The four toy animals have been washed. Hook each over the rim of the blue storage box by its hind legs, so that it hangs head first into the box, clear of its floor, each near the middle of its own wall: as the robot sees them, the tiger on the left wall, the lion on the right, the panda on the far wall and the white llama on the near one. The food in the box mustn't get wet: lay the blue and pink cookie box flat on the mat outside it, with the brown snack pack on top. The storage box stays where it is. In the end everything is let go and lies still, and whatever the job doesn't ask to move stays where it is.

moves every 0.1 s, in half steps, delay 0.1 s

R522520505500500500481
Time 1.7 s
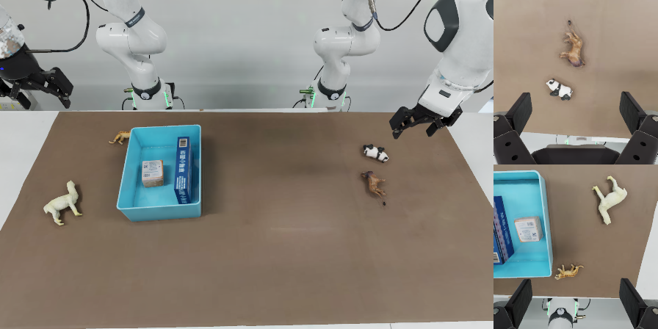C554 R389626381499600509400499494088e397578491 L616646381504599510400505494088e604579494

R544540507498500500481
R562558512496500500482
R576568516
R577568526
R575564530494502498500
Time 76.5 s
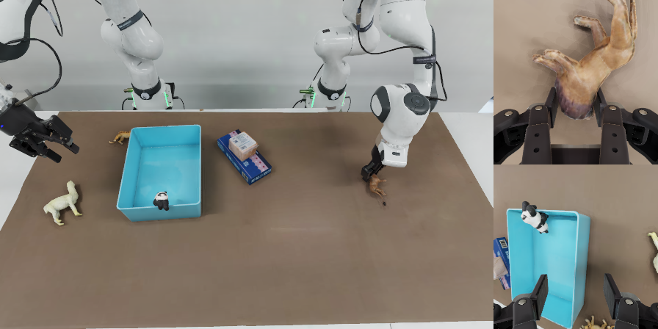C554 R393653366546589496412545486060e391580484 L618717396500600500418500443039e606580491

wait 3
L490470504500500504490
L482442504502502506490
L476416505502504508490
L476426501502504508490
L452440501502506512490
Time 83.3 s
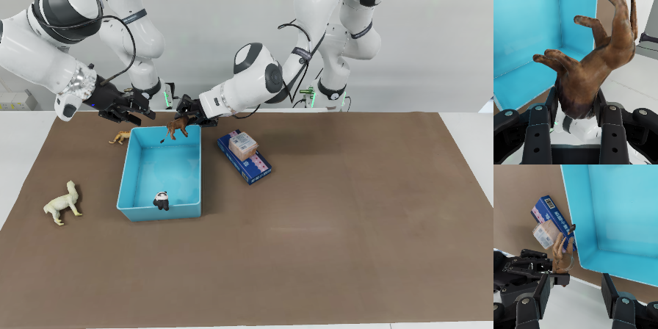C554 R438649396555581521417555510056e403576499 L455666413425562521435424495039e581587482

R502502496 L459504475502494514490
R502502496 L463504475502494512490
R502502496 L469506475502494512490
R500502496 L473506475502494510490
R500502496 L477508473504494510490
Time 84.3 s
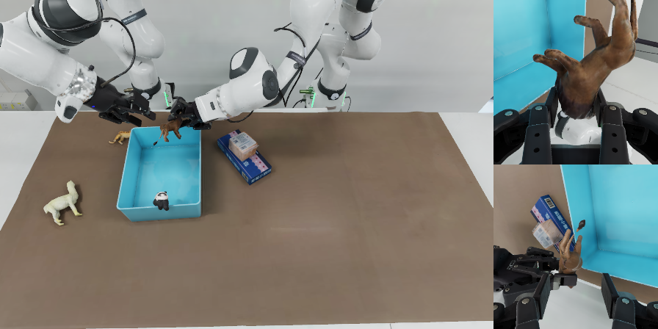C554 R438650396556580522417555510056e402576499 L450666411421558520440421494039e579589479

R500496496 L496496498
R500496496 L500494502
L504494504
L504498504
L506498504
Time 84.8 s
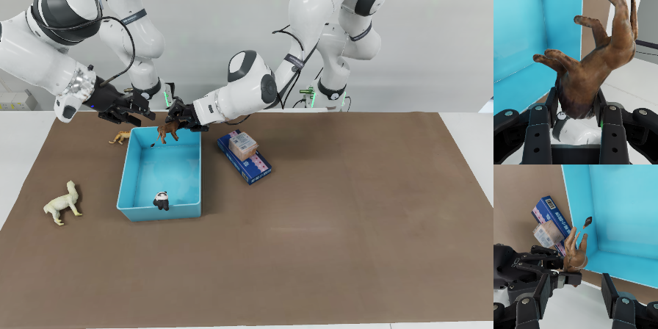C554 R438649395556580521417555510056e402576498 L449666409420557520441419493039e578591477

L506498504
L506498504
L506500504
L506500504
L506500504
L506502504
L506502504
L506504504
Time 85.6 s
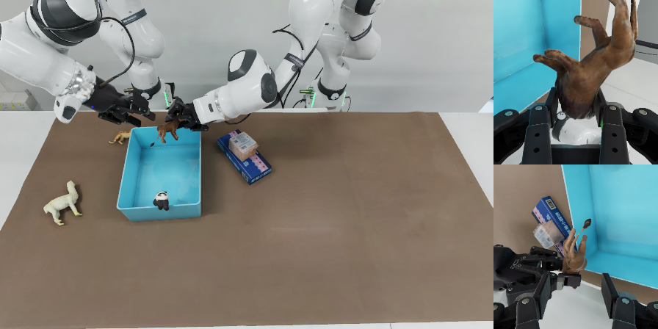C554 R438649395556580521417555510056e402576498 L449666409420557520441419494039e578590477

L506504502
L504502500
hold
hold
hold
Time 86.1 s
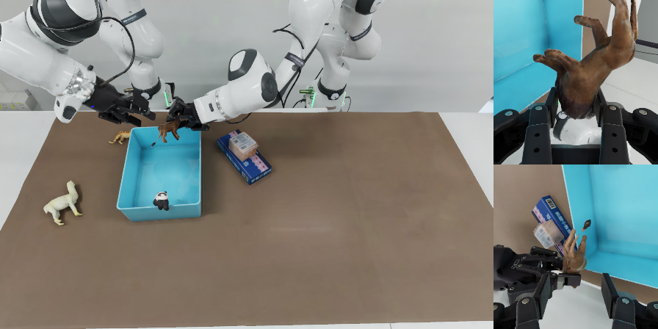C554 R438649395556580522417555510056e402576498 L449666410420557520441420494039e579590478

R516524510500502498500
R531548521498504496500
R531550521498504496500
R531556521496506496500
R529554521494504498500
R528548519494504498500
R526544519492504500500
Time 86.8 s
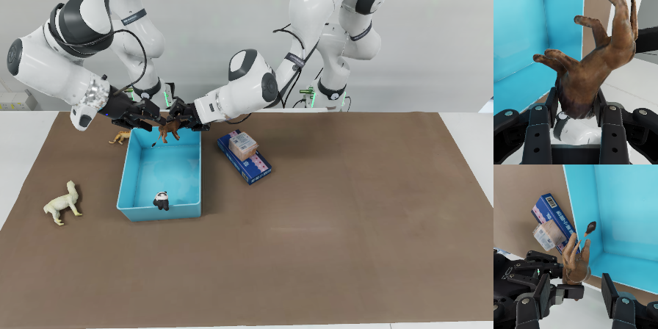C554 R444656397558579523418557511056e403576498 L449666410420557520441420494039e579590478

R518534516492502500500
R512528514492502500500
R506518512492502500500
R502512510492504500500
R498508508492504500491
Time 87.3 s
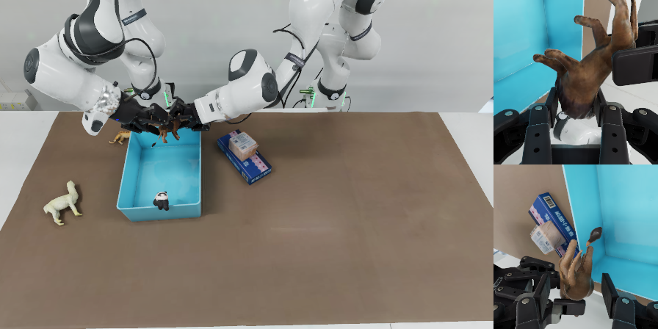C554 R448662399558578523418557512056e403576498 L449666410420557520441420494039e579590478

R498506508492502500491
R498506508492502500492
R498506508492502500500
R498504510494502500500
R498502508
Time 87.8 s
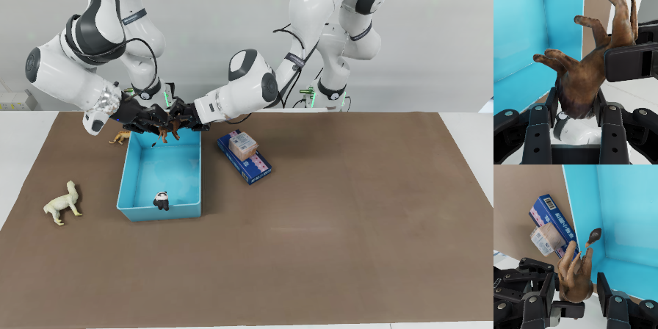C554 R448662399558579521419557511047e404576499 L449666410420557520441420494039e579590478

R498500506
hold
hold
R498500496
R498502496500500498460
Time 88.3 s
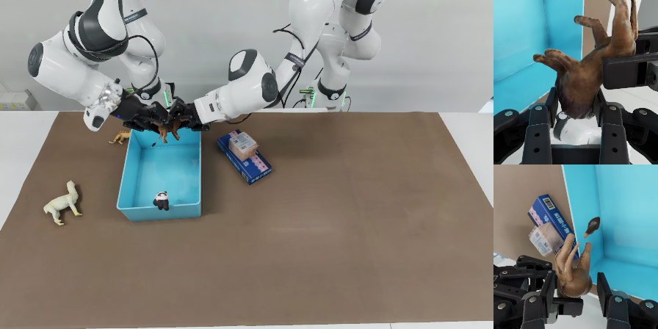C554 R448663401558579519418557511047e405576502 L449666410420557520441420494039e579590478

R498500496502500498460
R498502496502500498460
R500500496502500500470
R500502496502500500470
R500500496502500500470
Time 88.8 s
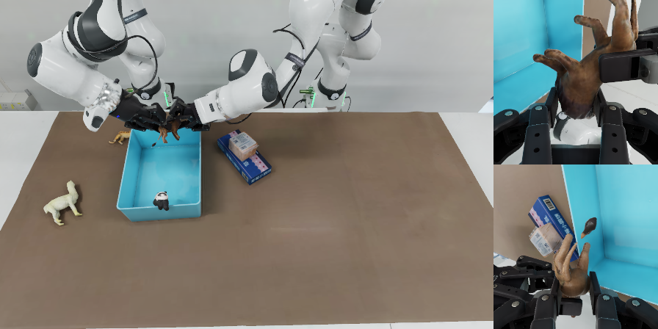C554 R448663400558579519419557511031e405576502 L449666409420557520441420494039e579590478

R500500496
R500500496
R500500496
R500500496
R500500498
R500500498
L498500502500500500517
L498500502500500500517
L498500502500500500517
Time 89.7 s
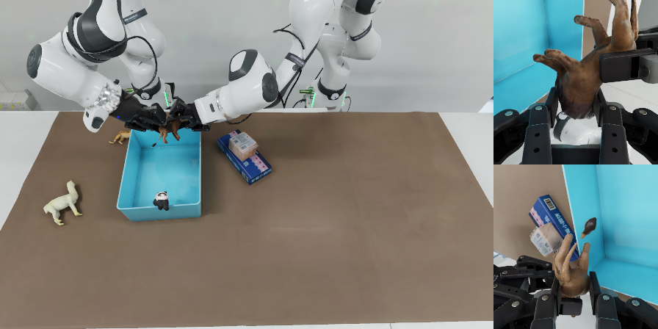C554 R448663400558579519419558511031e405576502 L450666409420557520441420494041e579590478

L498500502500500500512
hold
R500496500
R500496502
R498496502
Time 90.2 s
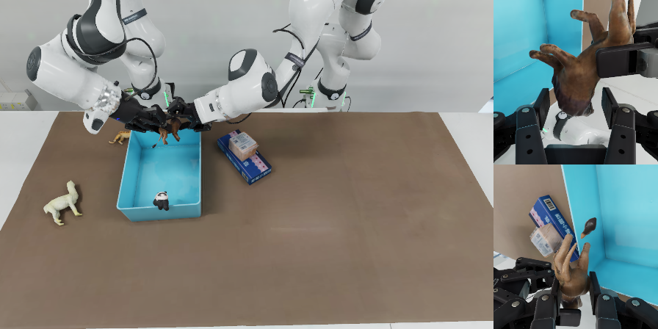C554 R448663400559578520419558511031e404576501 L449666410420557520441420494056e579590478

R498498504
R498500504
R498500504
R498500504
R498500504
R498500504 L524484493
R498500504 L548466487
R498500504 L566454484
R498500504 L562460492
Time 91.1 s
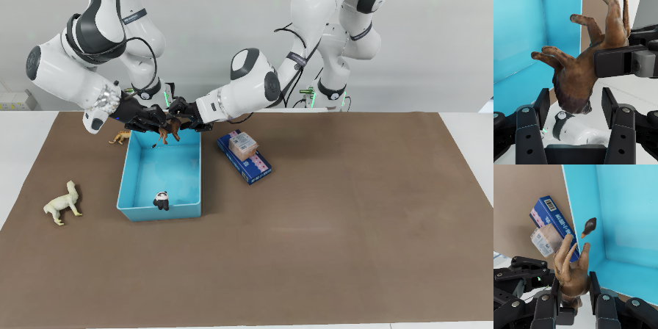C554 R448663399559579519419558511031e404576501 L451664408420557519441419494056e580589478

R500500504 L560468500
R500502504 L552478505
R500502504 L546482507
R500502504 L542486507
R500504504 L538490507
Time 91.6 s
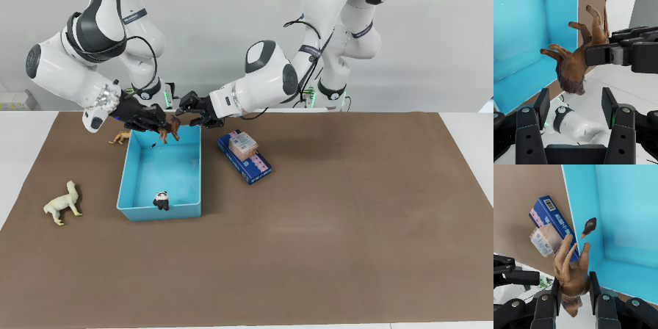C554 R448662400558579519419557511031e404576501 L460656405420557519442419494056e584586482

R500502502 L534492507
R500502502 L530494507
L528494507
L528494507
L528494507
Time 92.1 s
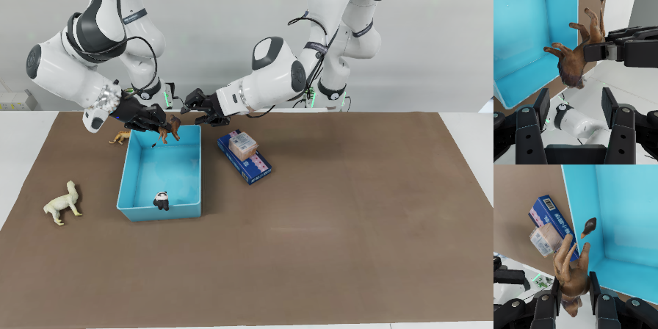C554 R448663400558579520419557511031e404576501 L464654404420557519441419494056e585585484

L524498509
L518502510
L514504510
L512506510
L512506510
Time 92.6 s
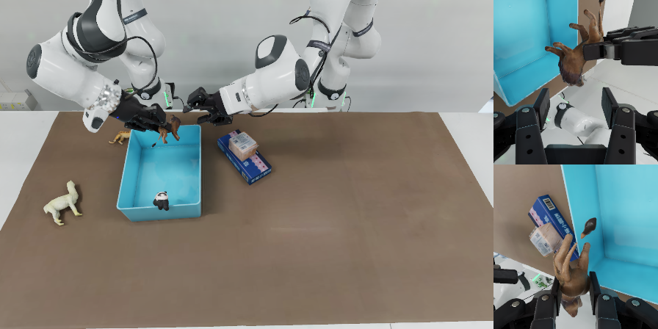C554 R448663400558579520419557511031e404576501 L466653404420557519441419494056e586584485

L512506510
L512504508
L508502506
L506500504
hold
hold
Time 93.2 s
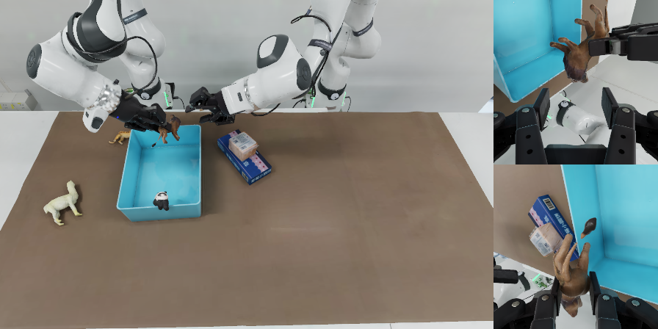C554 R448663400558579520419557511031e404576501 L467653405420557520441420494056e587584486

hold
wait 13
R474512491504500508490 L514500498496496492500
R446524483510500516490 L530498501490494482500
R425534474515500524490 L546498501487490474500
R437526470516500518490 L546500503485490474500
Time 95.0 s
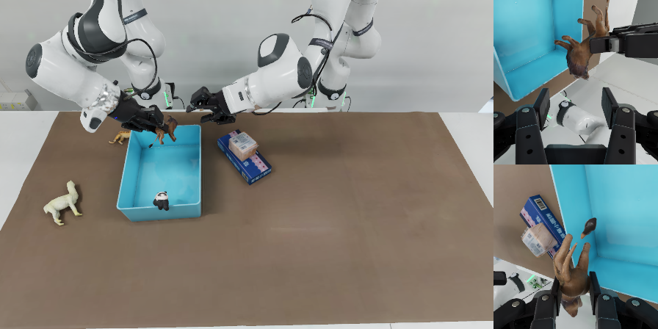C554 R443665400553582521415552512031e404576501 L469653405422559519439421493056e587583487

R437526462518500516490 L552500507483488472500
R431528460520500518490 L558504507481488470500
R419530460523500523490 L564506508479486465500
R437522464520500516490 L552504505481490472500
R463512471533540521490 L562502506477488467500
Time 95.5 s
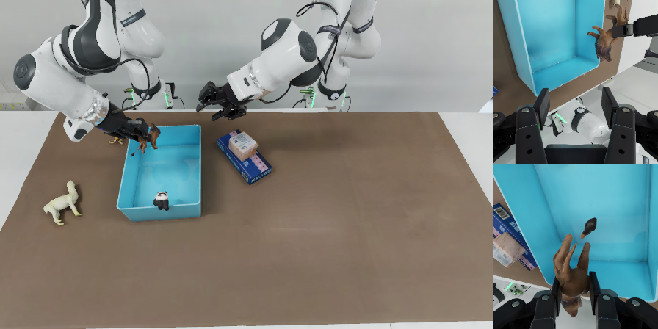C554 R430671397540588526408536517031e401577493 L477652406430571510428431494056e589580495

R483504480545578527490 L572502506473484461500
R492498488539570523490 L560502504477486467500
R494496492543582529490 L540498505483490478500
R492496494549600535490 L522498505486496488500
R492498494555614539490 L512504498488498492500
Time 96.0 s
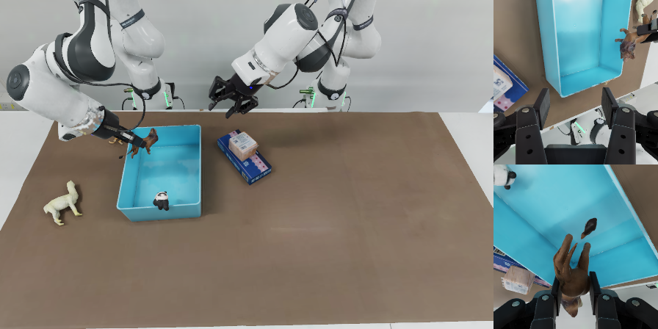C554 R427672394538588529422513561031e399578489 L486652407442581500419442494056e591578503

R492498494543586529490 L508506496490498492500
R494498494545590531490 L506504494490498492500
R476504489535562527490 L502500498492498494500
R464510485527540523490 L500498500494500498500
R458514481518516516490
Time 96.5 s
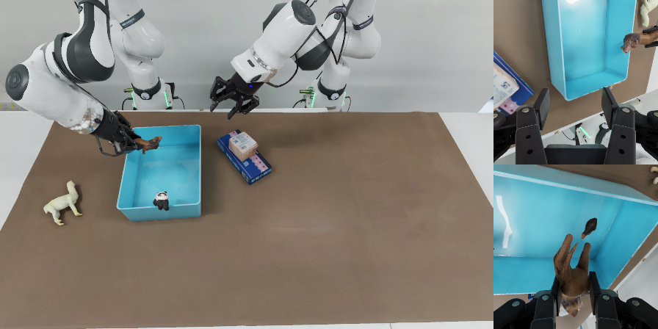C554 R426672394536589530470481593031e399578488 L486652406445583496417444496056e591578505

R461516479514506512490 L504498500
R467516479514502508490 L506500500
R472514481512500508490
R476510481512500506490
R478508483510500506490
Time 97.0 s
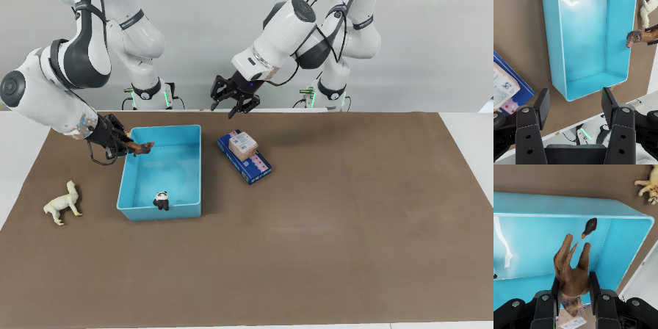C554 R420675393531590532477474594031e398579485 L487652407445583495417445496056e592578506

R478508483510500506490
R476508485510498506490
R482508486510498504490
R488506488508498502490
R492504488508500500490
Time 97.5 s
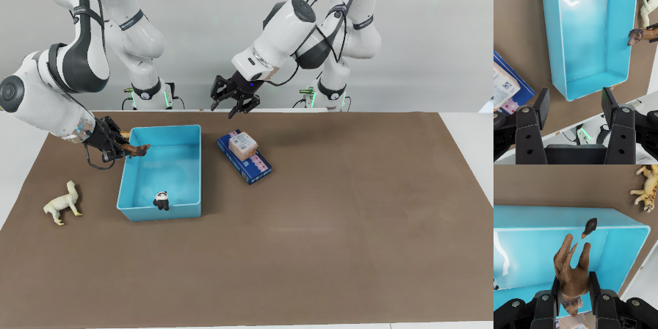C554 R417676392527590534478471593031e397580483 L487652407445583495417445496056e592578506

R492502490506500500490
R494502492506500500490
R494502492506498500490
R496502492
R498504492
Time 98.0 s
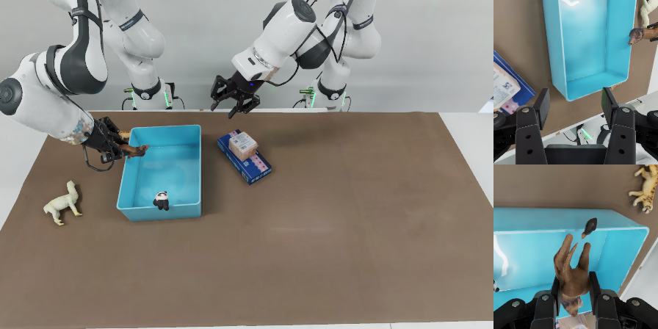C554 R416676391527590535478470593031e396580481 L487652407445583495417445497056e592578506

R500504494
hold
hold
R502496504
R500496504
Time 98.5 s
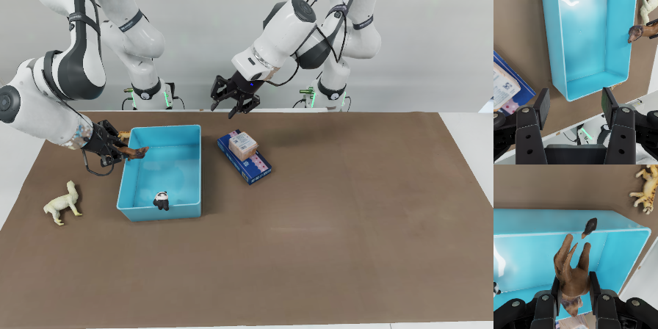C554 R416677390527589537478468592031e395581479 L487652407445583495417445497056e592578506

R498496504
R498498504
R498498504
R498498504
R500498504
R500498504
R500498504
R500500504
R500502504
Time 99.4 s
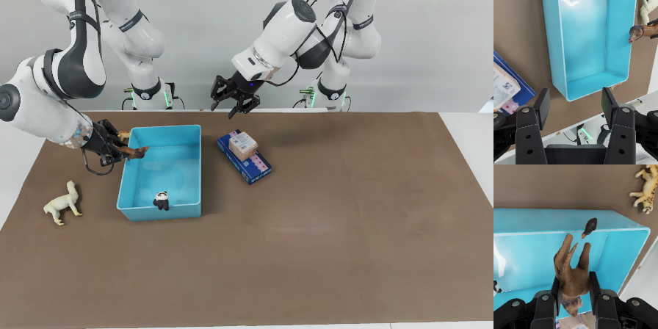C554 R416676390527589537478469592031e396581479 L487652407445583495417445497056e592578506

R500502504
R500504504
R500502504
hold
hold
hold
